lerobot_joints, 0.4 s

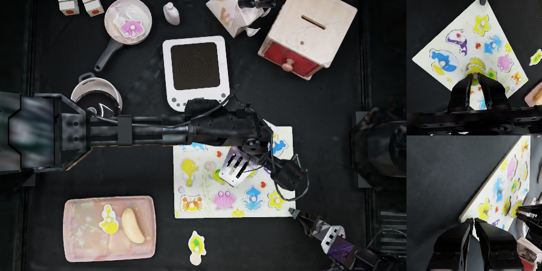R joints 66 12 50 -62 56 60, -153 -228 24, 39 63 -67, 36 57 74, 0. L joints 3 46 -32 -19 68 46, -32 -110 46, -28 -16 -95, -80 59 14, 10. Camera -12 3 677, 7 -2 -100, 1 -100 2
{"right_j1.pos": 66.0, "right_j2.pos": 11.7, "right_j3.pos": 50.4, "right_j4.pos": -61.6, "right_j5.pos": 56.5, "right_j6.pos": 59.6, "right_grip.pos": 0, "left_j1.pos": 3.0, "left_j2.pos": 46.3, "left_j3.pos": -31.6, "left_j4.pos": -19.0, "left_j5.pos": 67.6, "left_j6.pos": 45.6, "left_grip.pos": 18}

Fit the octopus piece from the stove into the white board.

{"right_j1.pos": 65.7, "right_j2.pos": 12.5, "right_j3.pos": 50.6, "right_j4.pos": -60.3, "right_j5.pos": 55.4, "right_j6.pos": 59.1, "right_grip.pos": 0, "left_j1.pos": 2.3, "left_j2.pos": 46.7, "left_j3.pos": -31.9, "left_j4.pos": -19.6, "left_j5.pos": 67.5, "left_j6.pos": 45.7, "left_grip.pos": 0}
